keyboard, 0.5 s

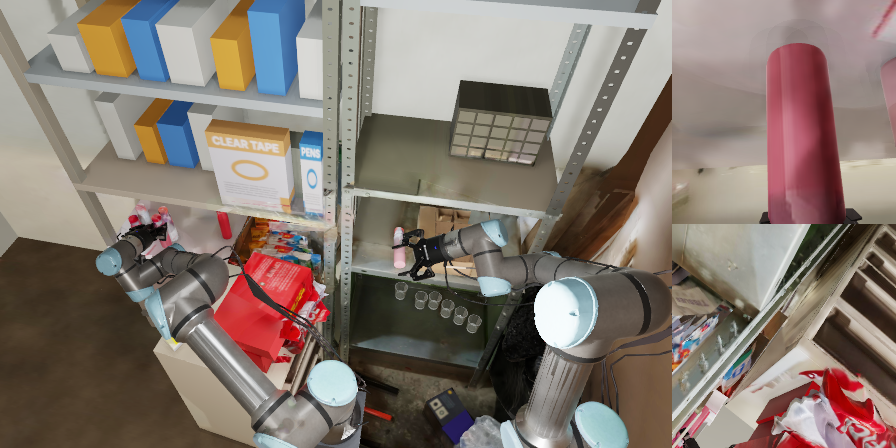R 182 1113 871, -77 61 16, 19 47 -86, 76. L -641 1280 1166, 17 42 89, -98 0 19, 35. Camera 1297, 0 74 68, 100 0 0

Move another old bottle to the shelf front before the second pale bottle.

L> d1 r1 x17
